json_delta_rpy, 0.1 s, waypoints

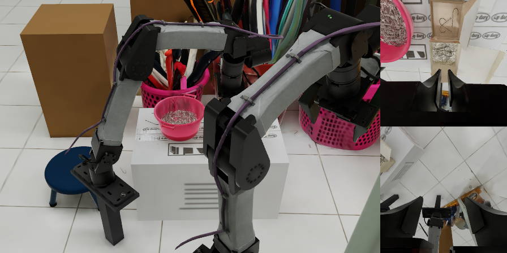R 274 -261 307, 49 0 -87, 2 -100 1, 87. L 358 73 125, 20 20 -96, 71 -70 0, 13. Camera -389 -486 806, 57 54 -62, 69 -72 0

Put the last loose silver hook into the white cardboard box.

{"right": {"position": {"x": -0.1, "y": 0.0, "z": 0.1}}, "left": {"position": {"x": -20.0, "y": 56.9, "z": 29.2}, "rotation": {"roll": 0.0, "pitch": 0.3, "yaw": -0.5}, "grip": 0.14}}
